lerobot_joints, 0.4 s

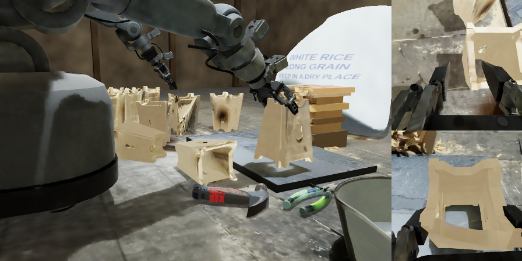R joints -74 69 11 100 28 -34 17, 470 -174 166, 71 9 -70, 13 -99 0, 76. L joints 90 -33 -38 -89 -50 30 16, 409 487 193, 58 -14 -80, -13 -99 7, 43. Camera -80 -835 298, 40 89 -21, 91 -41 0
{"right_j1.pos": -74.1, "right_j2.pos": 69.2, "right_j3.pos": 10.6, "right_j4.pos": 100.4, "right_j5.pos": 27.5, "right_j6.pos": -33.5, "right_j7.pos": 16.8, "right_grip.pos": 75, "left_j1.pos": 90.5, "left_j2.pos": -33.3, "left_j3.pos": -37.9, "left_j4.pos": -89.0, "left_j5.pos": -49.6, "left_j6.pos": 30.5, "left_j7.pos": 15.6, "left_grip.pos": 42}

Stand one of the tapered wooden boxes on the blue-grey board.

{"right_j1.pos": -73.5, "right_j2.pos": 70.9, "right_j3.pos": 9.0, "right_j4.pos": 98.6, "right_j5.pos": 31.1, "right_j6.pos": -30.5, "right_j7.pos": 24.8, "right_grip.pos": 35, "left_j1.pos": 90.5, "left_j2.pos": -33.3, "left_j3.pos": -37.9, "left_j4.pos": -89.0, "left_j5.pos": -49.6, "left_j6.pos": 30.5, "left_j7.pos": 15.6, "left_grip.pos": 42}
